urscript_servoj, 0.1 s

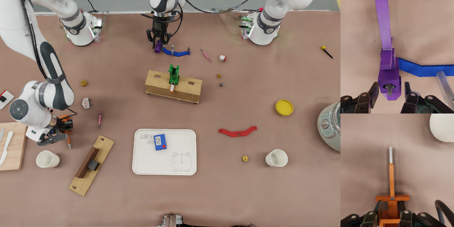R joints 19 30 -19 -117 15 143 -27, 581 -527 22, -5 -2 -100, 33 -94 0, 27. L joints -70 32 -20 -116 65 136 56, 102 -75 37, 48 -12 -87, 25 97 0, 42. Camera 852 20 1050, -33 -2 -94, -1 100 -2
servoj([0.3262, 0.5322, -0.3260, -2.0411, 0.2540, 2.4937, -0.4765]) # right
rq_move(172) # right
servoj([-1.2209, 0.5608, -0.3470, -2.0279, 1.1381, 2.3763, 0.9698]) # left
rq_move(128) # left

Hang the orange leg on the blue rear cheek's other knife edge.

servoj([0.3270, 0.5310, -0.3288, -2.0397, 0.2493, 2.4902, -0.4749]) # right
rq_move(180) # right
servoj([-1.2201, 0.5608, -0.3480, -2.0279, 1.1381, 2.3763, 0.9698]) # left
